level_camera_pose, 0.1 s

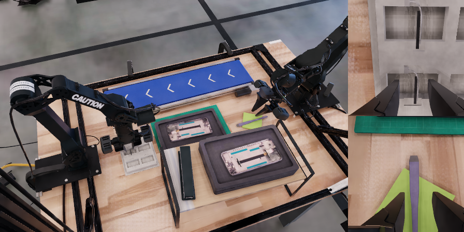R 317 825 637, -56 81 -17, -31 -1 95, 22. L -165 871 498, 0 100 0, 95 0 31, 23. Camera 894, 0 80 60, 100 0 0
R579706409444581483469499595022 L459718375500600500595500531023

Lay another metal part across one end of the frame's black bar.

R579706409444581483469499595023
